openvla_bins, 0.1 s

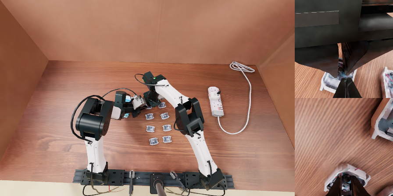R 13 44 930, -19 52 83, 52 77 -37, 10. L -16 57 918, 83 -3 56, 33 83 -45, 0. Camera 859, 2 -47 -88

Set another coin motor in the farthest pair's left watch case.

130 126 127 129 128 129 56 129 126 125 131 131 127 0
